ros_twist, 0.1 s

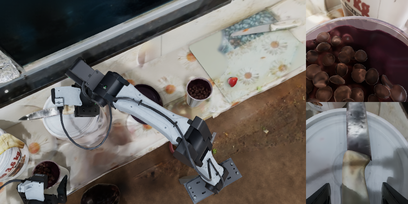R 421 86 210, 25 60 -76, 95 -30 8, 54. L 273 273 103, 70 -45 -56, -54 -84 -1, 98. Camera 100 -27 957, 28 -15 -95, -46 -89 0

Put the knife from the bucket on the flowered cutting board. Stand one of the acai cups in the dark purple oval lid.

right_twist: {linear: {x: 0.000, y: 0.001, z: 0.006}, angular: {x: 0.00, y: 0.00, z: 0.00}}
right_gripper: {position: 0.054}
left_twist: {linear: {x: -0.004, y: -0.002, z: 0.002}, angular: {x: 0.00, y: 0.00, z: 0.00}}
left_gripper: {position: 0.098}
